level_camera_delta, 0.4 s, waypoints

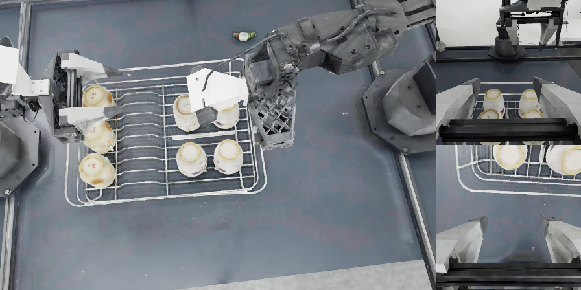R 64 592 249, -3 100 0, -17 -1 99, 62. L -178 545 282, 99 1 11, 11 1 -99, 61. Camera 794, -1 94 33, 100 2 0

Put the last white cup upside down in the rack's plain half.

done
